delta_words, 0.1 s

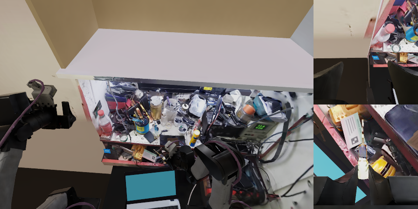R 80 857 344, -65 53 54, 64 1 76, 18. L -374 497 369, 5 54 84, 100 -1 -5, 87. Camera 823, 2 74 67, 100 -3 0

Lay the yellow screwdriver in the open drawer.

R left 1 down 22 away 11 tipaway 0 close 18 L right 0
